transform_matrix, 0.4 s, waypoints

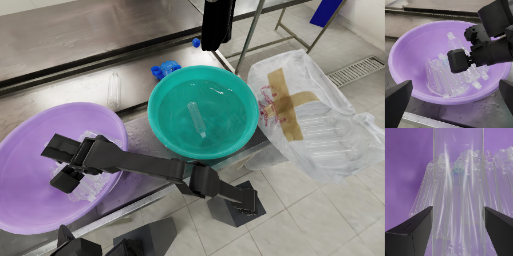R 325 289 190, 37 61 -70, 71 -68 -21, 46. L 91 260 374, 85 28 -44, 31 -95 -1, 86. Camera 49 -19 716, 44 -17 -88, -36 -93 0
right matrix: 0.599 0.708 0.374 0.325 0.419 -0.675 0.607 0.289 0.682 -0.207 -0.701 0.190; gripper: 0.046
left matrix: 0.416 0.310 0.855 0.091 0.129 -0.951 0.282 0.260 0.900 -0.008 -0.435 0.374; gripper: 0.086

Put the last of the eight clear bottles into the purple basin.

right matrix: 0.599 0.709 0.372 0.324 0.425 -0.675 0.603 0.288 0.679 -0.203 -0.705 0.192; gripper: 0.072
left matrix: 0.416 0.309 0.855 0.090 0.126 -0.951 0.282 0.260 0.900 -0.010 -0.435 0.374
